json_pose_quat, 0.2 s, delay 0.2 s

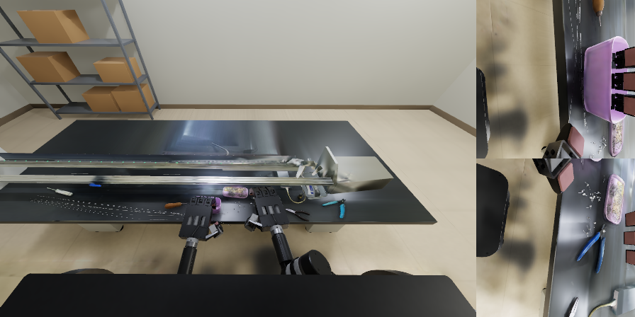R 462 -79 72, 42 82 -40, 73 -56 -39, 108, tips -36 86 166, 43 203 221, 38 229 197, 38 248 165. L 462 118 37, 47 -82 -32, -79 -55 25, 69, tips -26 -97 159, -16 -169 179, -22 -192 155, -22 -209 125. Base. Camera 110 0 801, 71 0 -70, 0 -100 0
{"right": {"position": [0.462, -0.079, 0.072], "rotation": [0.381, -0.790, -0.273, -0.395], "gripper": 0.108, "thumb": [-0.036, 0.086, 0.166], "index": [0.043, 0.203, 0.221], "middle": [0.038, 0.229, 0.197], "ring": [0.038, 0.248, 0.165]}, "left": {"position": [0.462, 0.118, 0.037], "rotation": [0.356, 0.752, -0.310, 0.461], "gripper": 0.069, "thumb": [-0.026, -0.097, 0.159], "index": [-0.016, -0.169, 0.179], "middle": [-0.022, -0.192, 0.155], "ring": [-0.022, -0.209, 0.125]}, "base": [0.000, 0.000, 0.000]}

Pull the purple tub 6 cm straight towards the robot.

{"right": {"rotation": [0.382, -0.790, -0.274, -0.395], "thumb": [-0.036, 0.085, 0.166], "middle": [0.039, 0.229, 0.197]}, "left": {"position": [0.462, 0.118, 0.038], "rotation": [0.356, 0.752, -0.310, 0.459], "gripper": 0.068, "index": [-0.016, -0.168, 0.178], "middle": [-0.022, -0.191, 0.154]}}
